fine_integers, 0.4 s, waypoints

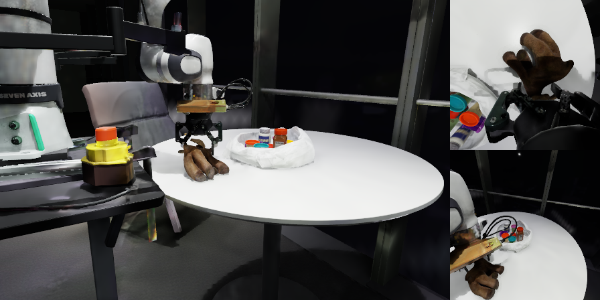R 410 86 44, 0 1 -100, -93 36 0, 75. Camera 95 -754 296, 42 87 -26, 90 -43 0
41013,8592,4416,-17768,25830,127,7501

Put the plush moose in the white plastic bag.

41356,8384,3946,-17810,25890,-5,2975
